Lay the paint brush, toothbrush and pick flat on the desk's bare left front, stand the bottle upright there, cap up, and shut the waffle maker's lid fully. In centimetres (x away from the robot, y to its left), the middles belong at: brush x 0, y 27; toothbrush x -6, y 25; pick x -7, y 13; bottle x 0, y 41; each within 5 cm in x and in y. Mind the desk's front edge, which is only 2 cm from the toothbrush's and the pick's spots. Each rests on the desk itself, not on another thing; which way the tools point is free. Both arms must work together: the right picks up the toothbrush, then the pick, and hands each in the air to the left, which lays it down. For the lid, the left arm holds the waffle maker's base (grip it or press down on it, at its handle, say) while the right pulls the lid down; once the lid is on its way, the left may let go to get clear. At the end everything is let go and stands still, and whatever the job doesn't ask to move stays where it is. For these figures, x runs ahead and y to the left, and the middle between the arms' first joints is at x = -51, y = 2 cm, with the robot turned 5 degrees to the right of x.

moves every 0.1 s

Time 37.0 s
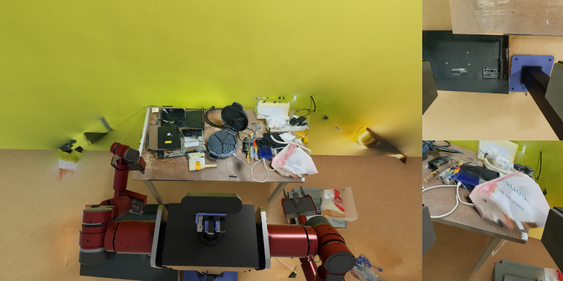C558 R610792352503535594596472507078e604762218 L394792379503600504600497499078e390772332

R496501513496504509467 L512501504501506499472
R492501525492508518467 L525503507502511498472
R485496539491510524483 L537504509502516497488
R483496548489513530500e519550583 L545505512503520496500
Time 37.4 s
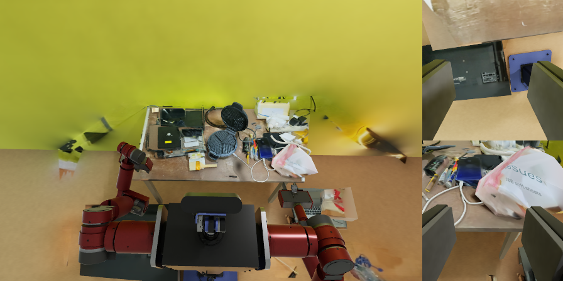C558 R607796363503550586600504493047e611775237 L406793382508599506598493479051e393772333

R481493551491515530500e496545591 L546506513504521496500
R482495548490517529500 L546507512504521496500
R479498545488520529500 L546508512504521496500
R477498544488521528500 L546509512505520496500
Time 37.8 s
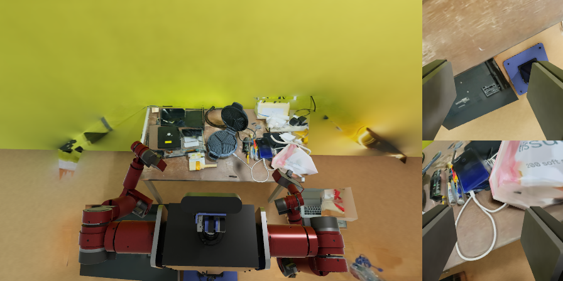C558 R600798381501568574582542461046e603788274 L427796388517598509585490449051e397771334

R475502539488523527500 L545510512506520497500
R475505535487524526500 L545511512506520498500
R473508531486525524500 L545512511506520498500
R473509529486526522500 L545513512506520497500
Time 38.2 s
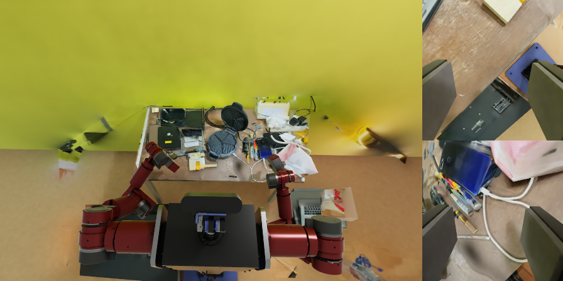C558 R591802393498580560545554429046e588785298 L445801392524596512567492427051e401770335

R471511525486527520500 L544514512507519498500
R471512522485529519500 L544514512508519498500
R471515518484529517500 L544515511507519498500
R471516515484530515500 L544516511507518498500
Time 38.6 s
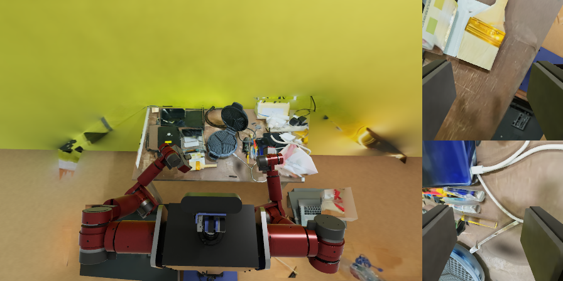C558 R580809403496591540491540409046e577775315 L465807398533593515542499409051e406768337

R470517510484531513500 L543517511508518498500
R470518507484531511500 L543517511509518499500
R473517504486528509500 L539516510508516499500
R477515501487526507500 L535515509507514499500
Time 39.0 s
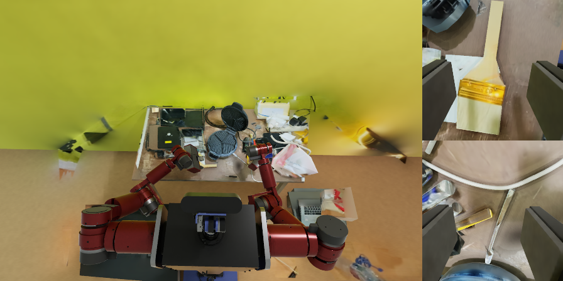C558 R567819405493598518439510421046e572765327 L486815403541590517514512402050e414764340

R483511500490520505500 L526511507506511499500
R487508500493514503500e507489513 L519507504504508500500
R493504500496507502500e507495508 L510504502502504500500
R503500501 L503501500
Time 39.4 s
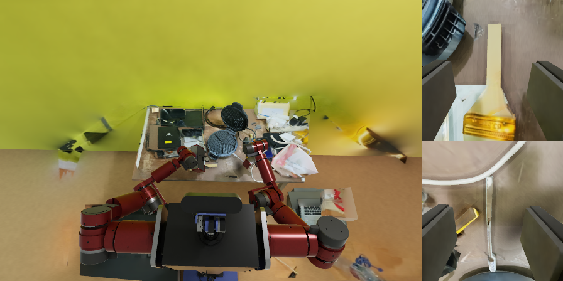C558 R562822405491599511426500433046e573761331 L493818404543588518505517402050e418761341

R501500500 L500501500
hold
hold
hold
R499513499500500500473 L507512504500499500482
